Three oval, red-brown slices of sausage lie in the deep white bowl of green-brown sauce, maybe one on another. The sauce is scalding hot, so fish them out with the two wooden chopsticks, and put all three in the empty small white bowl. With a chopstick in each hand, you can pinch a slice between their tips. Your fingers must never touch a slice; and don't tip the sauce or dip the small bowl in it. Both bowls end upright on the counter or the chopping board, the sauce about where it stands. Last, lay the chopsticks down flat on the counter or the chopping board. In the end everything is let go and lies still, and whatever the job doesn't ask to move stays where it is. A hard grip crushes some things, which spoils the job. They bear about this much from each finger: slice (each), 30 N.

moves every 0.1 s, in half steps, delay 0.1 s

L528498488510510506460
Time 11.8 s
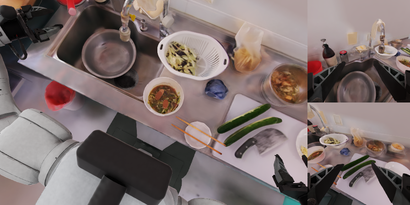C575 R601637245508558581600500491082e539641157 L408637367580528553556499417083e383642261

L557496478518520510460
L551500479514516508460e485488483
L551500479514516508477e479480480
L559506470517522513490
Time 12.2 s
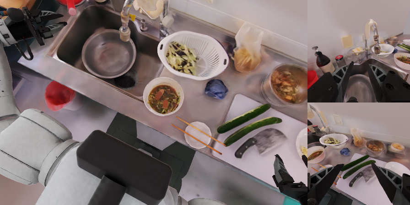C575 R601637245508558581600500491082e539641157 L418636363584526547546512412029e382641259

L549502476513518511500
L549500476514518508500e482480490
L559500470519522509500e478476490
L546506475511518510500
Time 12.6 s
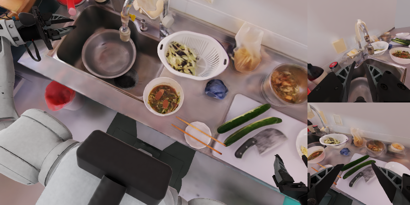C575 R601637245508558581600500491082e539641157 L429636358588527538531527409027e380639257

L546502475512518509500
L559498470520522511500
L548498474515518510500e480474498
L546498475514518508500e477468500
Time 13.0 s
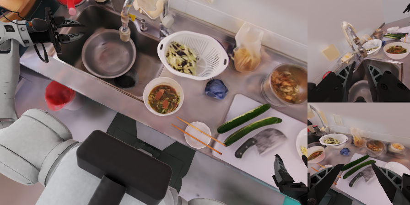C575 R601637245508558581600500491082e539641157 L439635354591528530518539410027e378636257

L556506465517524513500
L545504474514518508500
L545500474516518507500
L555498468519524509500e486476511
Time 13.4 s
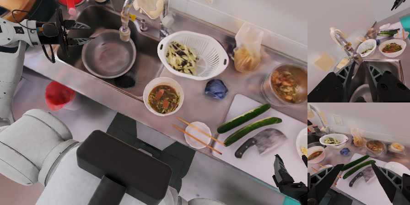C575 R601637245508558581600500491082e539641157 L448636348593531521503550413027e376633258

L543498475514518508500e483470510
L541504471512518509500
L552504462519524509500
L539500472515518505500
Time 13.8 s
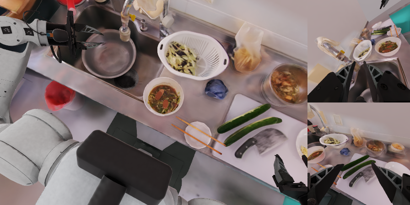C575 R601637245508558581600500491082e539641157 L456636343593534513490558419027e374630260

L540500474515520505500
L553502464521526508500e490474527
L540500474514518508500e489476520
L537504471514518508500
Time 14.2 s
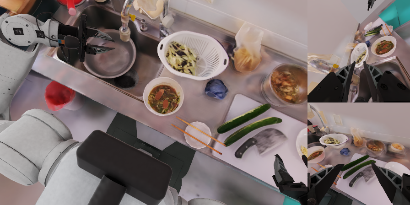C575 R601637245508558581600500491082e539641157 L465635337593537503476567430027e373627264

L548506463519526509500
L559504454524532509500
L558504457524532509500
L555504456523532507500
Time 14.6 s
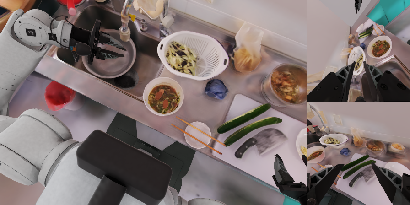C575 R601637245508558581600500491082e539641157 L475637329590543492461574446027e372623270

L553504455524532509500
L551506456524532509500
L549506457525532506500
L527504475515518505500
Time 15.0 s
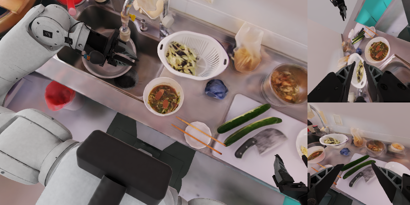C575 R601637245508558581600500491082e539641157 L487638319584550479446579472027e373615280

L522504478512516505500
L528506477515520505500
L527504475516520504500
L516496488513512502500e512512516
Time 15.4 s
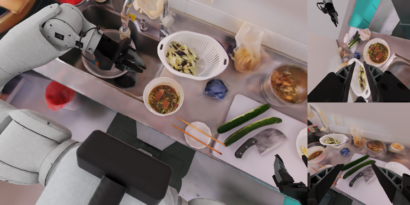C575 R601637245508558581600500491082e539641157 L491640315579555474441579486027e374610286

L514496489509510499500
L516500488507510500500
L517500485507510500500
L514498489507508500500
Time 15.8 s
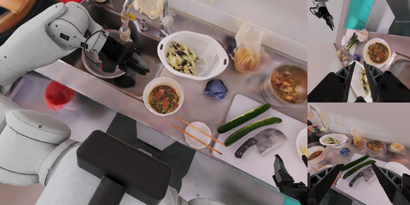C575 R601637245508558581600500491082e539641157 L493641313577557472439579493027e377613289

L513500490506508499500
L511500491504508500500
L511502491505508501500
L510500494504506500500
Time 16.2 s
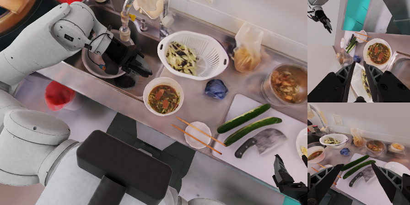C575 R601637245508558581600500491082e539641157 L496641310575559470438579500027e379617291

L507498496
hold
hold
hold
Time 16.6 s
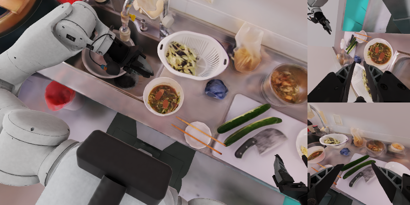C575 R601637245508558581600500491082e539641157 L497641310575559469439579502027e382619293

hold
L518508483511514503500
L534514466521526504500
L545508457523532500500
L544508460523534500500
L542510461522534501500
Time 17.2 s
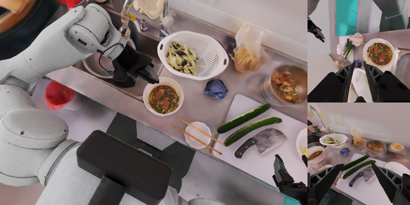C575 R601637245508558581600500491082e539641157 L502645304567566465438575523027e389625297

L540512462522532501500
L539514463523532500500e549500536
L538516462522534498500e546490538
L534518464523534500500
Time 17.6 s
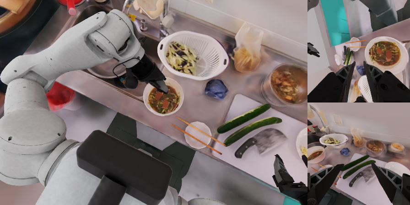C575 R601637245508558581600500491082e539641157 L509649296557572461446569549027e401629304

L535520465522532501500
L535520465521532499500
L533520465521532499500e549486529
L531522466521532499500e546478531
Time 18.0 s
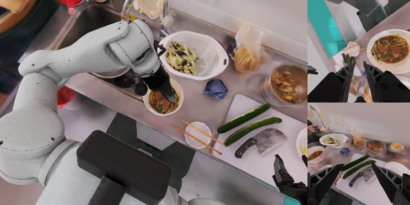C575 R601637245508558581600500491082e539641157 L516653289548579461460559570027e412629309

L528524469523534500500
L529524467522534498500
L531526466522532498500
L525526471523532500500
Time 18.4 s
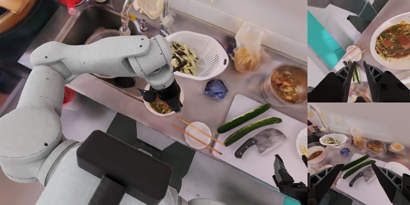C575 R601637245508558581600500491082e539641157 L523660281539585464481545587027e423622316

L524526474523534500500e551402544
L525526479525534499500e559412533
L525526479525534499500
L524526474523534500500
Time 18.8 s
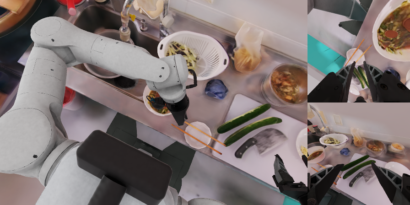C575 R601637245508558581600500491082e539641157 L528665275531590470504531595027e434608322

L522528471522534498500
L522528471522534498500
L522530471521532499500e571456495
L514516485513520499500
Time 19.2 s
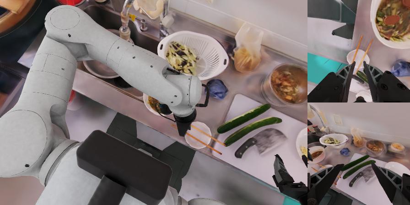C575 R601637245508558581600500491082e539641157 L532671269526593476524518595027e445601323

L511514487512518500500
L514518485513520499500e545472490
L515518477513520499500e548464488
L509510492509512499500
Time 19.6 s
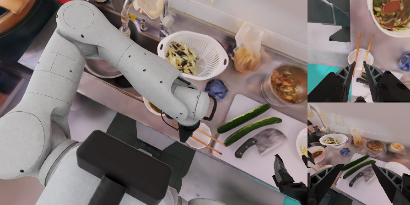C575 R601637245508558581600500491082e539641157 L534674266524595481538509592027e454595321

L508508493506510499500
L508510493506510499500e526462489
L505510488504510500500e533450485
L505506501509510499500
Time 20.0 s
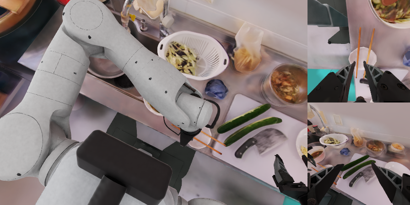C575 R601637245508558581600500491082e539641157 L536676263523596483545505589027e460591319

L508506498507508500500
L507508491507508500500e529466483
L505508492506508499500e530454480
L503504501504506500500
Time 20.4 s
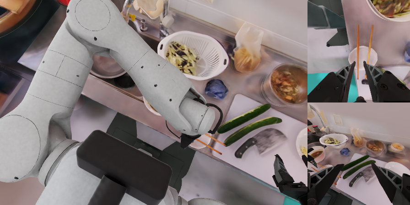C575 R601637245508558581600500491082e539641157 L537678262523596486551500586027e465584317

hold
hold
hold
hold
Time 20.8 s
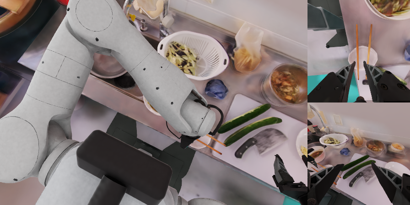C575 R601637245508558581600500491082e539641157 L537678262523596487552500586027e467582315

L508518490
L513534483
L512538477e540496477
L507524484e532478476
L501518497
